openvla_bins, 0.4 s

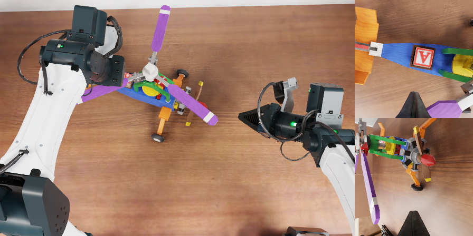R 158 -3 782, -77 -19 61, 55 29 79, 0. L -161 -108 794, 6 -4 100, 99 14 -6, 0. Camera 904, -1 -36 -93

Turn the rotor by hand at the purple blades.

128 128 128 128 128 128 0 131 149 142 129 129 131 0
